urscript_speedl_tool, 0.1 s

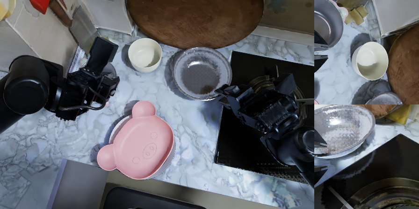R 199 730 272, -36 78 51, 46 62 -63, 31. L -130 667 296, 23 81 54, 86 9 -50, 12. Camera 782, 0 95 31, 100 0 0

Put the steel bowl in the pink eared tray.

speedl(in_tool([0.003, -0.001, 0.025, 0.00, 0.00, 0.00]), a=5) # right
rq_move(180) # right
speedl(in_tool([0.000, 0.000, 0.000, 0.00, 0.00, 0.00]), a=5) # left
rq_move(227) # left
